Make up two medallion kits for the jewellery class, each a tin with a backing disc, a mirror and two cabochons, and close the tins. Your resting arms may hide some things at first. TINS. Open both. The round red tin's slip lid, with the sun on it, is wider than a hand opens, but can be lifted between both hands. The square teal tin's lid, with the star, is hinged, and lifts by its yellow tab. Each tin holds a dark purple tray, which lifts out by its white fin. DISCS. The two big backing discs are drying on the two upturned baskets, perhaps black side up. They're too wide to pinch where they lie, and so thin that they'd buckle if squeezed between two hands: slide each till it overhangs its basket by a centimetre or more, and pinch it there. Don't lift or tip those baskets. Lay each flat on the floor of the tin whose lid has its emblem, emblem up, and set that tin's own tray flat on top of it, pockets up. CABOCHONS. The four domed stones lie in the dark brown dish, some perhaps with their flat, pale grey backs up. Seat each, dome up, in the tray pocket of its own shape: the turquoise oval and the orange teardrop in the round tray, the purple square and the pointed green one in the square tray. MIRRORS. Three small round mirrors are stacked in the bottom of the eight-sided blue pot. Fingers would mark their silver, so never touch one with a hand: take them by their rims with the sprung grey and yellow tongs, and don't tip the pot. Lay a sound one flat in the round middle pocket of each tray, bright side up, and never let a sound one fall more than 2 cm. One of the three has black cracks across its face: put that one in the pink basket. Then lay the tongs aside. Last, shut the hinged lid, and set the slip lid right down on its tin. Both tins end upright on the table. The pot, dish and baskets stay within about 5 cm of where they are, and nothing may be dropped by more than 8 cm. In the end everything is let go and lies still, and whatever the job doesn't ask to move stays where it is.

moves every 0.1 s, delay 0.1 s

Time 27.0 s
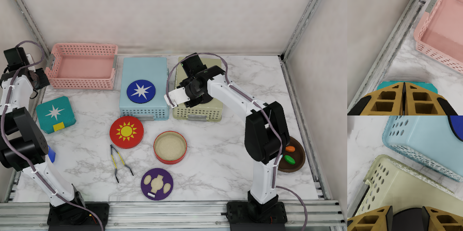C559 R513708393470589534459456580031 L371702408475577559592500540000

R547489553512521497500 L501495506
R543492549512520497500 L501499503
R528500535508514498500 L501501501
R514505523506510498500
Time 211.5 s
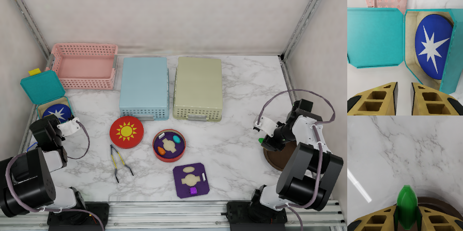C559 R585722354478594525552490585020 L387720377466546582515589456013

R439500518511486500490
R438499514511486501490
R436499508511486502490
R435498504511486503490
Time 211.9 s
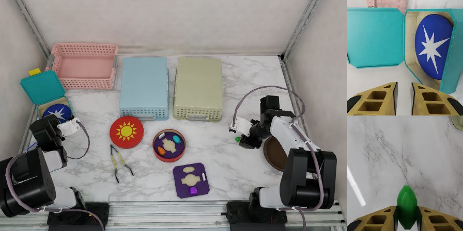C559 R564724355471593522534489593020 L387720377466546582515589456013

R435498497511486504490
R435497492511486505490
R436496486510485506490
R437496482510486507490
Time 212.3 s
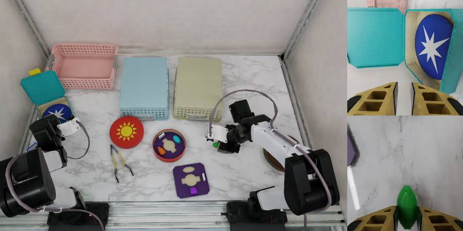C559 R543725349465592517514488598020 L387720377466546582515589456013

R438495477510485508490
R439494472509485510490
R446497472509486510490
R453501473508487510490
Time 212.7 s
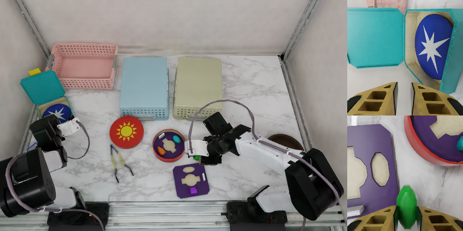C559 R524727336458590509493487599020 L387720377466546582515589456013

R470502486507493508490
R483502498507497506490
R490498508507500506490
R492498510507501505490
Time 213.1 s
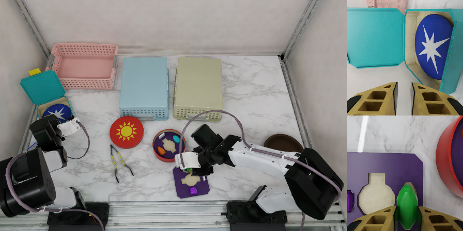C559 R517729328455589505484487598020 L387720377466546582515589456013

R492497509506501505490
R492497509506501505490
R493497508506500505490
R493497508506500505490
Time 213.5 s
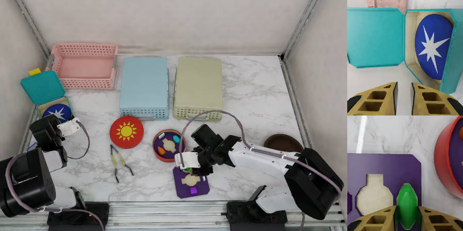C559 R517729328454589506484486598020 L387720377466546582515589456013

R494497508505500504490
R493495508505500504490
R494494506504500503490
R497496504503500502490
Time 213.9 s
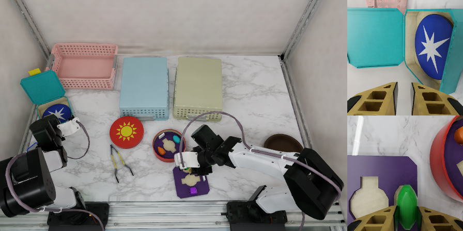C559 R516729330452587509485482597020 L387720377466546582515589456013

R499497501
hold
hold
hold
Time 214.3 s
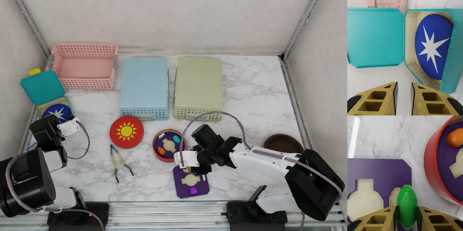C559 R516728331451586511486480597020 L387720377466546582515589456013

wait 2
R501503498498501499490
R501506498496502498490
R502512496495502496490
R504518495493501495490
R504519495493501494490
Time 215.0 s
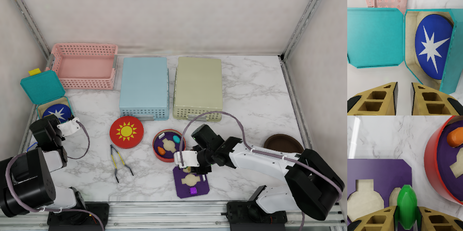C559 R516729330452587510486481597020 L387720377466546582515589456013

R504516496494500495490
R502510497496500497490
R502507498497500498490
R501506498497500498490
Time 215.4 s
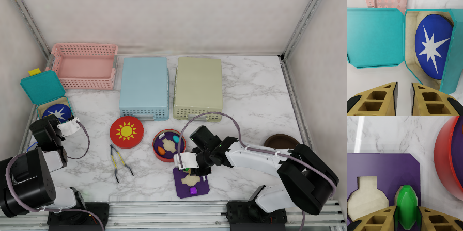C559 R516732329455589507486485598020 L387720377466546582515589456013

R501505499497500498490
R501505499497500498490
R501505499497500498490
R501503499
hold
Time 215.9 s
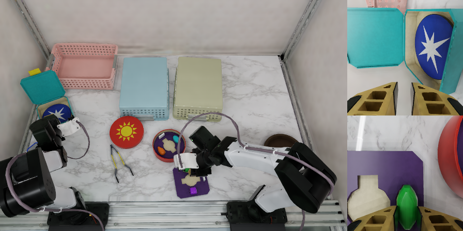C559 R517734329456590505486487598020 L387720377466546582515589456013

hold
hold
R499498500
R498498500
R499499499
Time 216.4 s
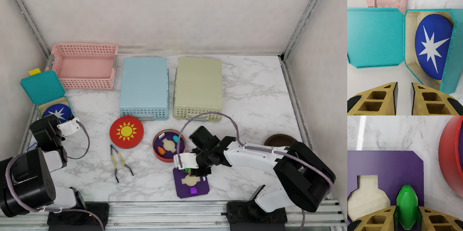C559 R517734329457590505486488598020 L387720377466546582515589456013

hold
hold
hold
hold
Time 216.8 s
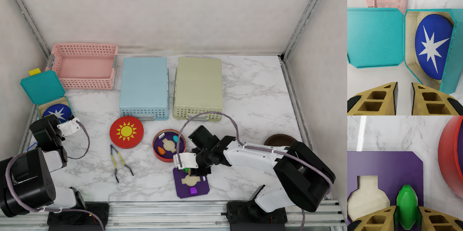C559 R517733329457590505486488598020 L387720377466546582515589456013

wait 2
R501502499
R502504499499501499490
R503504499
R504504499
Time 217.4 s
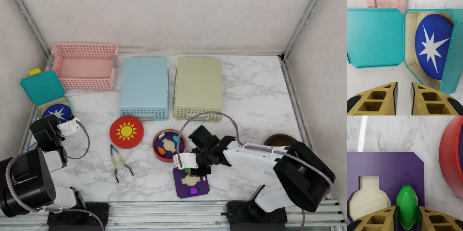C559 R517734329457590504485489598020 L387720377466546582515589456013

R503503499
R503504499
R503504499
R503504499
R503504499
R503504499
R503503499
R503503499
R503503499
R502503499
R501502499
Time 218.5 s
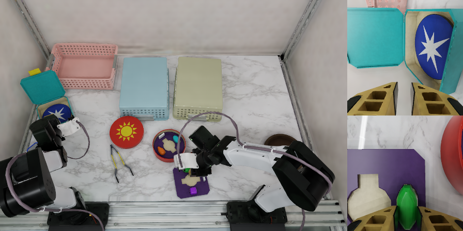C559 R517734329457590504486489598020 L387720377466546582515589456013

hold
hold
hold
R499500500500500500515 L518510490495503493500
R499500500500500500515 L537521480490507485500
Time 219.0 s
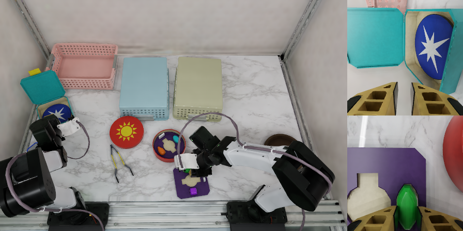C559 R518735328458590504486490598020 L387720377466546582515589456013

R500495501502500502513 L548522474489509481500
R500489501504500504500 L555527471487510479500
R501480500507501506500 L553531469486509479506
R500470500509501509500 L551530468485508480506
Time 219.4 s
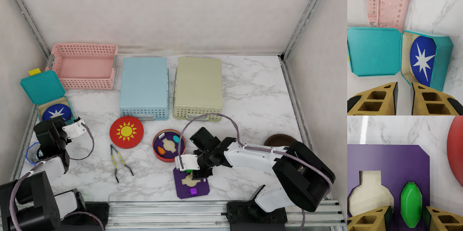C559 R518735328457590504486489598034 L399717373478550584521587454014

R505464506506506506500 L550530467484507480506
R512465509501512501500 L551529467483506480500
R522473523496524499500 L552529466482505480500
R528475538495535499500 L552528465481504480500
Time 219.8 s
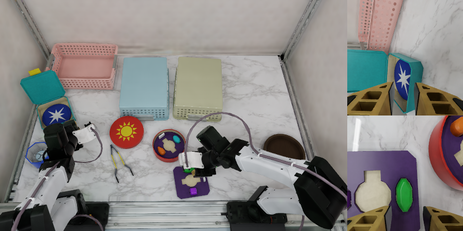C559 R520727329452587511493484598034 L416717368495556583529580448020

R536479544495541499505 L552524465481503481506
R540481542496541498505 L551519466482502483506
R544481538496541497500 L553511471483502484507
R546481536496541497500 L554502476485501485500
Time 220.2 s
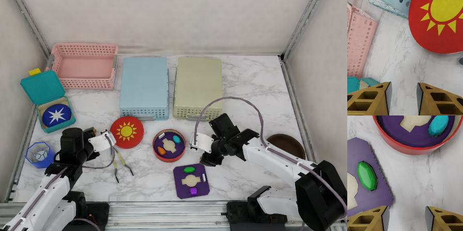C559 R530723342459588522531491594038 L437721359517564575534567435026

R549480533496541498500 L555499478485501486505
R552481529496541498500 L555501477483501488500
R554481524496541498506 L553507475481501491505
R555481521496541497506 L553509474480501493500
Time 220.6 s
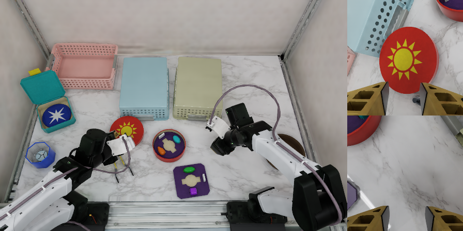C559 R545720353471590532567496574039 L460717352537567564535554423032

R556481517496541498505 L553509474480502495505
R558481514496541498500 L554507475480502497500
R559482508496542498500 L554506475481503499500
R559482504496541498500 L555505474481504500500
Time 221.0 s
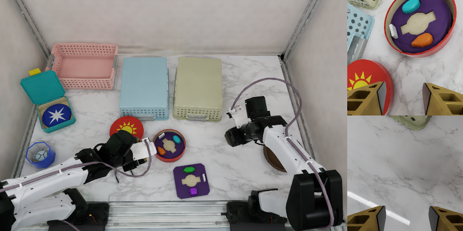C559 R562716359484592537592500540045 L482719343547575546529536411037

R559482500496541498500 L554508472481504503500
R560481497496541498500 L553510470480505505500
R559480494497538497500 L552512468479506507500
R558481491497535496500 L549514466479506509500
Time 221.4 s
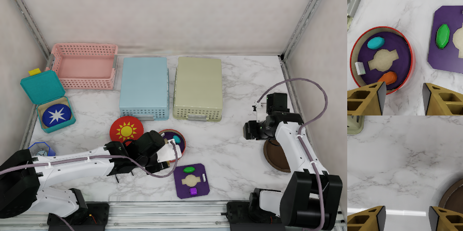C559 R580713361498593537600503499045 L503718336551581530522522405037

R540485492498524496500 L549514466480506511500
R523488495498513496500 L548515465480506512500
R510491497498506496500 L546516470483505511500
R507490499499503496500 L543518474485504509500
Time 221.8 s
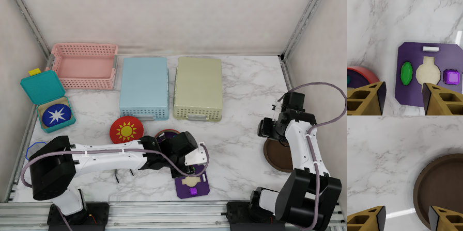C559 R591711359506594534597502476045 L525718328551585514513508401037

R507490500500503496500 L523530481490502508500
R507489501500502496500 L507540487493501508500
R506491501500502496500 L492540490495500509500
R504495500 L490536492496500508500
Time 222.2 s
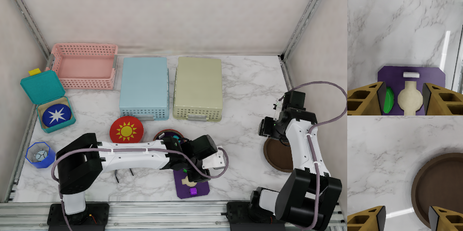C559 R592710359509594534596501474045 L535722324549587506511501401037

R502499498 L490529492496500507500
L491524493497501506500
L492521493497501505500
L492521493497501505500
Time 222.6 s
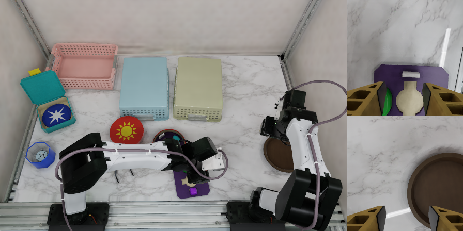C559 R593709359511594533596498472045 L535725324547588506511500401037

L492521493497501506500
L492520493497501506500
L492518494497500505500
L493512495498500504500
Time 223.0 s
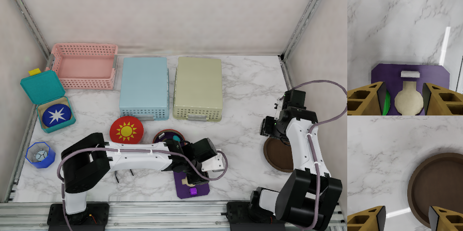C559 R593709359511594533596498473045 L534728323546589504511499401037

L496505496
L499501498
hold
hold
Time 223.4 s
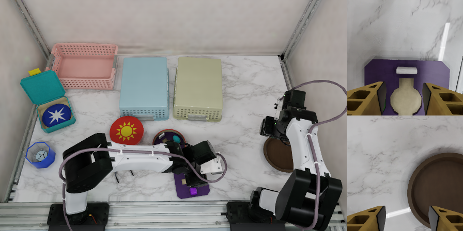C559 R593709359511594533596498473045 L533730322544590503511498401037

hold
L503507500500501502500
L507514499499501503500
L507519500499501504500
L508515501499501503500
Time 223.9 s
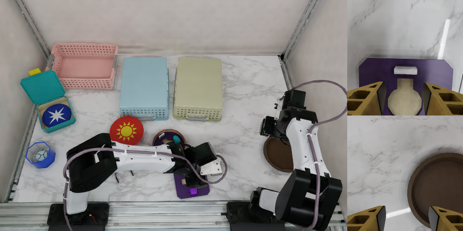C559 R593709359511594533596498473045 L532735321540592502511497401037

L509506502
L510502503500500500500
L509498503
L508498503
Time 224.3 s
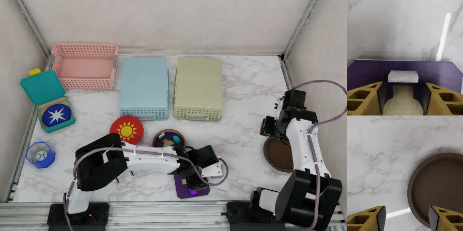C559 R593709359511594533596498473045 L533740321537593501510496401037

L505498502
L505497502
L505498502
L505497502
L503498501
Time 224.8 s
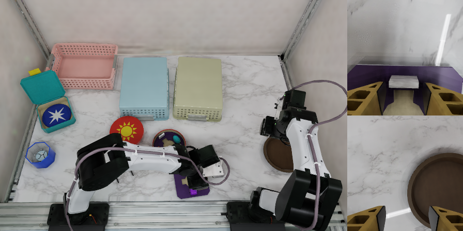C559 R593709359511594533596498473045 L534740321537593501510496401037

L501498501
L500498500
L500498500
hold
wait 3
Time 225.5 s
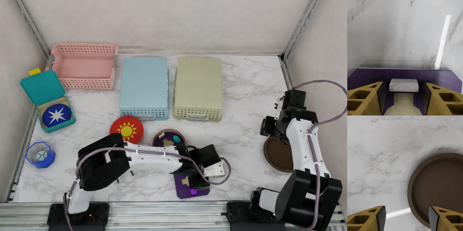C559 R593709359511594533596498473045 L534739322538593501510497401037

hold
hold
hold
L501499501501500500462
L501499501501500500462
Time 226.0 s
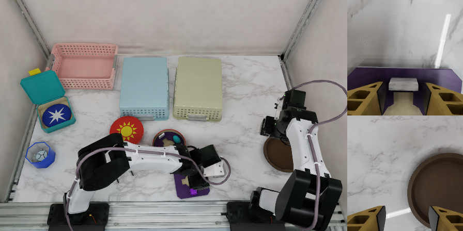C559 R593709359511594533596498473045 L534739321537593501510496401031

L501499501501500499475
L501499502501500499475
L501499502501500499475
L501495502
L501491502501500497490
L501485501501500496490
L501480501502500495490
L499476501502500495490
L497472501502500494490
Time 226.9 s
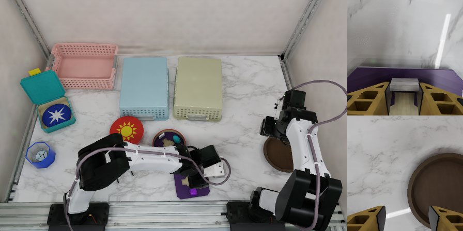C559 R593709359511594533596498473045 L534739321537593501510497401026

L491461501502501496490
L485455502
L465456514502500500490
L450457526504499499490
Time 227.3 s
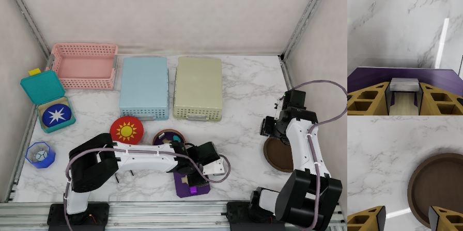C559 R593709359511594533596498473045 L533731321540592501510497401026

L439467533505498500490
L433480532505499503490
L433492527505502505490
L432497525505504506490
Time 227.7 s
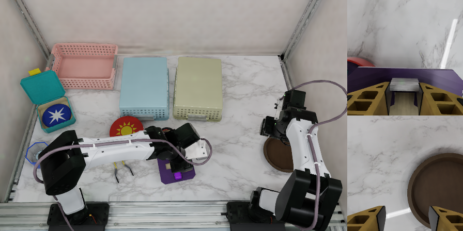C559 R593709359511594533596498473045 L517720332540591508515502401026

L430496526505504505490
L431494526505504504490
L433493524504505504490
L434495522503506504490
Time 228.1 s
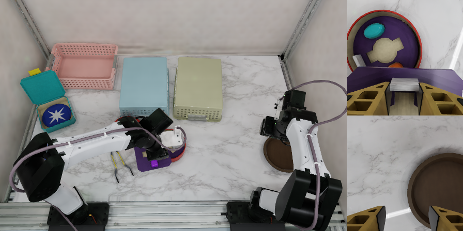C559 R593709359511594533596498473045 L495719344535593514519508402026

L435496520501506503490
L435498519501506503490
L436497518501506503490
L438497517501506503490
